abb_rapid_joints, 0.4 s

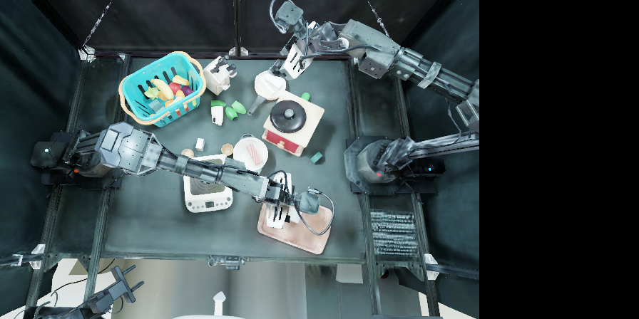R joints -34 -15 16 3 48 -3, 218 -112 267, 33 54 -78, -85 52 0, 62. L joints -13 45 -36 0 51 -3, -152 -166 76, -11 -47 -87, 98 -20 -2, 53. Camera -234 -28 876, 27 2 -96, 2 -100 -1
T_ROB_R: MoveAbsJ [-34.0,-14.7,16.3,2.6,48.3,-2.7], vmax, fine, tool0;
T_ROB_R: g_MoveTo 62.2;
T_ROB_L: MoveAbsJ [-12.9,45.3,-36.4,-0.2,51.3,-2.8], vmax, fine, tool0;
T_ROB_L: g_MoveTo 53.3;

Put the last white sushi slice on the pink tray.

T_ROB_R: g_MoveTo 62.3;
T_ROB_L: MoveAbsJ [-12.0,34.0,-18.2,6.5,47.0,-18.3], vmax, fine, tool0;
T_ROB_L: g_MoveTo 54.0;
